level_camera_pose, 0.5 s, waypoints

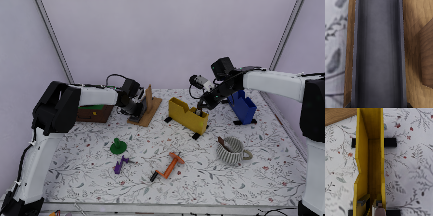R 156 509 606, -44 81 38, 66 1 75, 10. L -141 629 695, 18 83 52, 95 0 -33, 47. Camera 654, -1 65 76, 100 2 0
R539627401456581538566501575010 L465657424518583552595500467047

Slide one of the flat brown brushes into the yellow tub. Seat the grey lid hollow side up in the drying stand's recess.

R539630401457581539566499575008 L465658424519582553594500466045
